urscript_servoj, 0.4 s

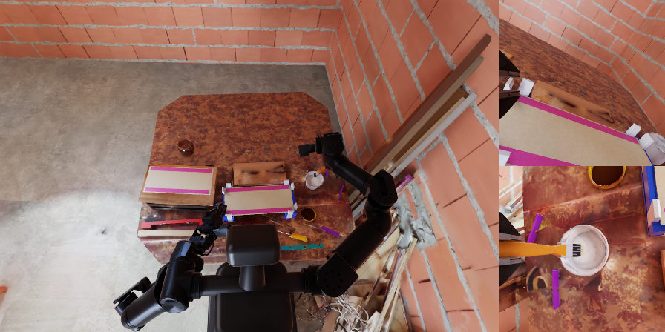R joints -99 -51 106 -86 3 38 87, 532 -388 219, -2 -23 -97, 100 -7 -1, 17. L joints 24 46 -28 -153 -36 44 -11, 361 122 172, 86 -39 -32, -47 -41 -78, 14. Camera -90 4 1328, 49 -1 -87, -4 -100 -1
servoj([-1.7210, -0.8898, 1.8562, -1.4961, 0.0453, 0.6647, 1.5179]) # right
rq_move(214) # right
servoj([0.4167, 0.8059, -0.4932, -2.6632, -0.6207, 0.7638, -0.1855]) # left
rq_move(221) # left

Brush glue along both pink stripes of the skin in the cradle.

servoj([-1.6666, -0.8781, 1.8602, -1.4822, 0.0391, 0.6763, 1.4603]) # right
rq_move(255) # right
rq_move(219) # left
